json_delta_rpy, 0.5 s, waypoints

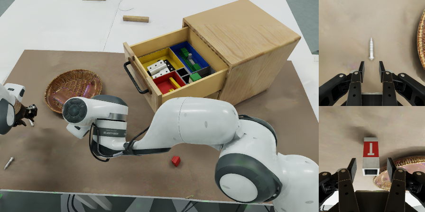R 474 272 92, 49 10 -86, -19 98 0, 53. L 452 597 57, 20 15 -97, 64 -77 1, 31. Camera -2 -3 862, 57 3 -82, 5 -100 0

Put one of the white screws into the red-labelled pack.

{"right": {"position": {"x": 13.1, "y": 1.4, "z": -22.2}}, "left": {"position": {"x": 5.1, "y": 4.8, "z": -26.0}, "rotation": {"roll": 0.0, "pitch": -0.1, "yaw": 0.1}, "grip": 0.36}}
